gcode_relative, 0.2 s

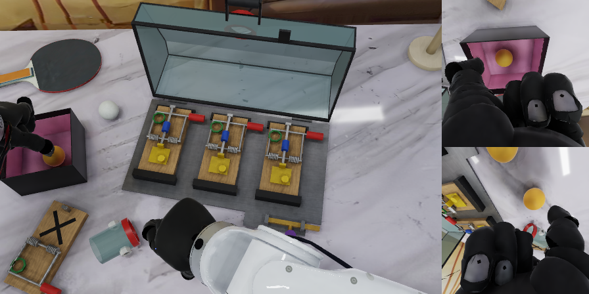R 323 77 75, 0 2 -100, -87 -49 -1, 58, tips -71 -96 192, -60 -170 207, -50 -116 104, -25 -109 113, -14 -107 107. L 487 353 101, 6 -30 -95, 70 70 -17, 56, tips -35 102 214, -19 165 217, -23 116 122, -2 109 119, 11 106 111. Camera 158 -5 698, 47 4 -88, 2 -100 -4

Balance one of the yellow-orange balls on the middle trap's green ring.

T1 G91 G1 X-5.7 Y0.3 Z0.3 A-0.3 B-0.1 C0.8 S62.3
T2 G91 G1 X0.0 Y0.5 Z-0.1 A0.0 B0.0 C0.0 S55.1
